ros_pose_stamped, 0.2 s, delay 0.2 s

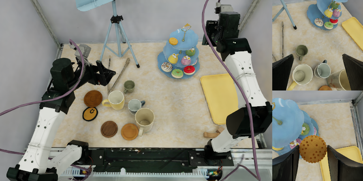R 471 -300 321, 87 -10 -49, -10 -99 2, 47. L 290 165 325, 75 -62 -25, -52 -77 37, 89. Camera -160 12 950, 49 4 -87, 1 -100 -4
right_pose: {position: {x: 0.4708, y: -0.3000, z: 0.3206}, orientation: {x: 0.862, y: -0.038, z: 0.504, w: 0.034}}
right_gripper: {position: 0.0474}
left_pose: {position: {x: 0.2903, y: 0.1647, z: 0.3252}, orientation: {x: 0.781, y: -0.119, z: 0.526, w: 0.315}}
left_gripper: {position: 0.0893}

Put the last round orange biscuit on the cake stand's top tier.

right_pose: {position: {x: 0.5084, y: -0.2724, z: 0.3416}, orientation: {x: 0.836, y: 0.130, z: 0.527, w: -0.082}}
right_gripper: {position: 0.0431}
left_pose: {position: {x: 0.2903, y: 0.1647, z: 0.3254}, orientation: {x: 0.781, y: -0.120, z: 0.527, w: 0.315}}
